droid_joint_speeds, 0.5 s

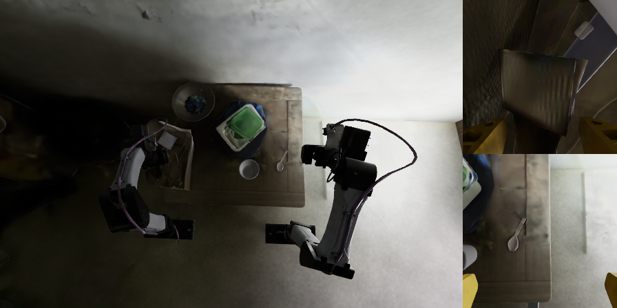R joints -13 78 97 -83 -6 -10, 280 -304 303, 46 0 -89, -1 -100 0, 94. L joints 13 96 62 -56 1 -5, 279 323 59, 2 -2 -100, 33 -95 3, 55. Camera 59 -27 1050, 26 3 -96, 4 -100 -2

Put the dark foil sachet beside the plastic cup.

[0.00, 0.00, 0.00, 0.00, 0.00, 0.00, 0.00, 0.00, 0.00, 0.00, 0.00, 0.00, 0.00, 0.42]
